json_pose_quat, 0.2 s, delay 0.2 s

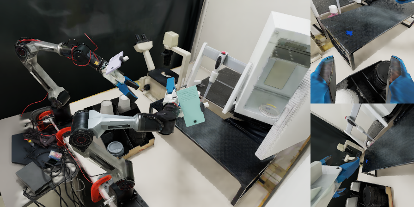R 339 -183 334, 86 48 -19, 8 -50 -86, 97. L 266 6 248, 61 -58 -54, -67 -74 3, 98. Camera -299 -654 847, 59 54 -60, 74 -67 12
{"right": {"position": [0.339, -0.183, 0.334], "rotation": [0.451, -0.742, 0.216, -0.447], "gripper": 0.097}, "left": {"position": [0.266, 0.006, 0.248], "rotation": [0.187, 0.821, -0.306, 0.444], "gripper": 0.098}}

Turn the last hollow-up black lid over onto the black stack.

{"right": {"gripper": 0.096}, "left": {"position": [0.268, 0.012, 0.250], "rotation": [0.190, 0.819, -0.301, 0.450], "gripper": 0.099}}
